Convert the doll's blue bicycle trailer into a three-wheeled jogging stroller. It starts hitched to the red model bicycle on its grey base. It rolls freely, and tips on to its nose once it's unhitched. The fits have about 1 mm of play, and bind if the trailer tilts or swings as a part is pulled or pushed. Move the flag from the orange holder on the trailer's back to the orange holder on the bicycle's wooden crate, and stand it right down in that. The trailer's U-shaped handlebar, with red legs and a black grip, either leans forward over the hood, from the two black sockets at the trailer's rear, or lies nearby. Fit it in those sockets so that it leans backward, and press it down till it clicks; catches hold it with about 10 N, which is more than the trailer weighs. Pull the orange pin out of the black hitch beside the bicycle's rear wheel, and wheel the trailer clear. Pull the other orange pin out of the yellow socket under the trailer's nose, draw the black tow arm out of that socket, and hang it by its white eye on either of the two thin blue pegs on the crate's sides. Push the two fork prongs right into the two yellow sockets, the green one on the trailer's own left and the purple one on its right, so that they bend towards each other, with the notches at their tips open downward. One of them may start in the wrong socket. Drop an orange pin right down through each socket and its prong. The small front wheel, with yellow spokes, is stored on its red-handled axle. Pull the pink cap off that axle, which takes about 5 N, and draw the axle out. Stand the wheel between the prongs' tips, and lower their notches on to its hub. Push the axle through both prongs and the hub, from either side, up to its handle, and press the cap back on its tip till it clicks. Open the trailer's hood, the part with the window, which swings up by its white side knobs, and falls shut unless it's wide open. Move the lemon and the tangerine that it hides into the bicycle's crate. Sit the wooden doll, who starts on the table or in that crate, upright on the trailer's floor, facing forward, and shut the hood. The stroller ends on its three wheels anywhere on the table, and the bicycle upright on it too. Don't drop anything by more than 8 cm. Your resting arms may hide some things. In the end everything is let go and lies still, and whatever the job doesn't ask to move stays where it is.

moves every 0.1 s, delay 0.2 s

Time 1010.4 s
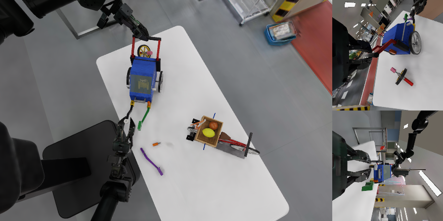C576 R450702292515494599599501485022e426655170 L477672381569559458513547587016e368615361

R502499506
R502499504500499500500
R502500505
R503499507
R502499508
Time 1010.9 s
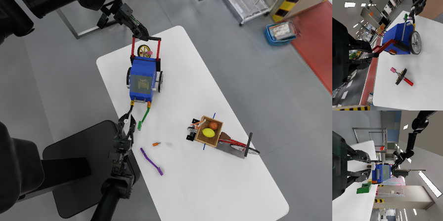C576 R451700296514493599599500486022e427655172 L477672381569559458513547587016e368615361

R502499507
R502500503
hold
hold
hold
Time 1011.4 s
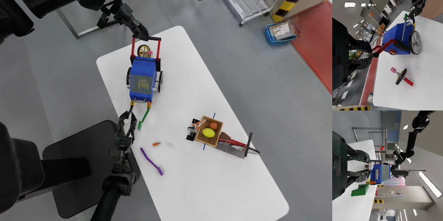C576 R452700298513493599599500487022e428655174 L477672381569559458513547587016e368615361

hold
R500501500501500501484
R500500500501500500484
R500500500500500500488
hold
hold
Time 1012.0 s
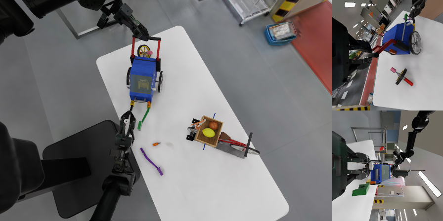C576 R452700298513493599599501487010e427655175 L477672381569559458513547587016e368615361

hold
R500500500500500500504
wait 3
R500500498
R501499496
R500499495
R499500495
R498500495
R498499495
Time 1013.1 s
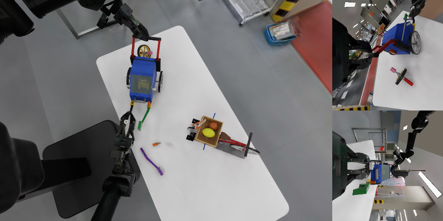C576 R452700297513493599599501487010e428655173 L477672381569559458512547587016e368615361

R499498495
R499498495
R500499495
R500500495
R499499493
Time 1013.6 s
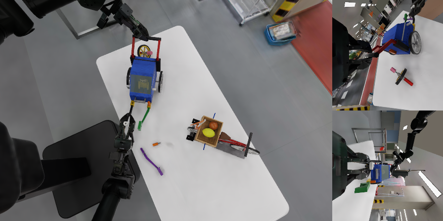C576 R452699295513493599599501487010e428654171 L477672381569559458512547587016e368615361

R499499492
R499499493
R499499493
R499499492
R499499493
